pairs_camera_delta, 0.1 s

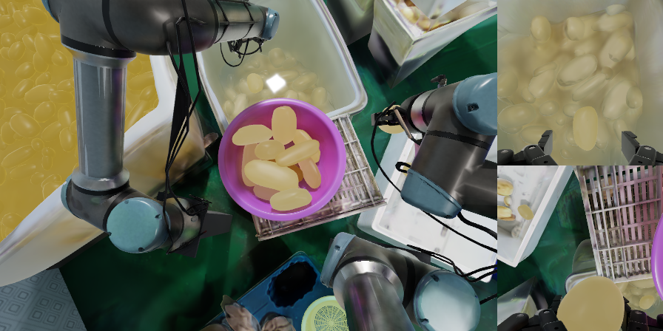R 347 -115 613, 15 -13 98, -98 10 16, 60. L 6 -441 999, 19 36 91, -96 26 10, 78. Camera 1414, -12 -20 -97

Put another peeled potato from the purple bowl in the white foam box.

R: position x=+94 y=+43 z=+49 rotation rx=-4.2 ry=-7.9 rz=-8.2 grip=-41 | L: position x=+8 y=+29 z=-89 rotation rx=+1.2 ry=+3.6 rz=+9.9 grip=+1
